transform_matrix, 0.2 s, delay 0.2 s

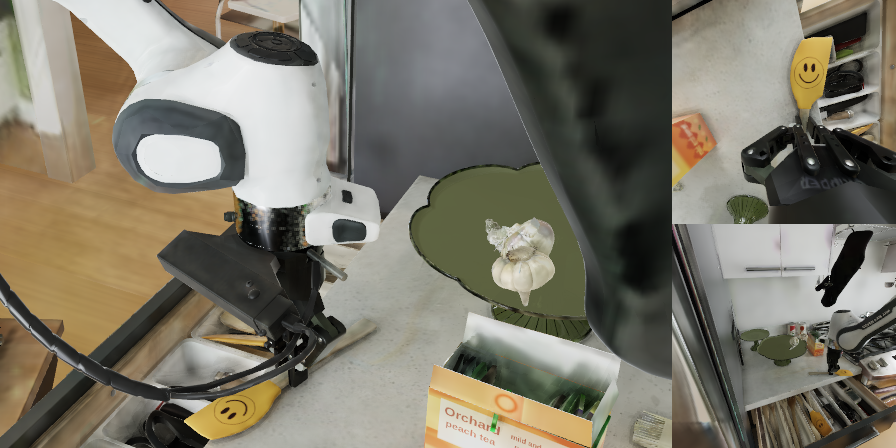R 495 0 13, 1 1 -100, -72 70 0, 17. Camera 544 -652 585, -1 85 -52, 100 1 0
matrix: -0.695 -0.719 0.010 0.495 -0.719 0.695 0.005 0.000 -0.011 -0.003 -1.000 0.013; gripper: 0.017

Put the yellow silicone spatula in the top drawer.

matrix: -0.693 -0.720 0.010 0.493 -0.720 0.693 0.005 0.000 -0.011 -0.003 -1.000 0.047; gripper: 0.000
